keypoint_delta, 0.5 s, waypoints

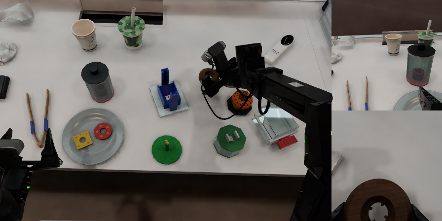R 152 679 481, -45 72 53, 77 0 64, 64. L -311 575 239, -1 4 100, 100 1 1, 88. Camera 737, 2 88 47, 100 -2 0

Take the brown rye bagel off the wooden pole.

R492515508502498506495496500 L500500500
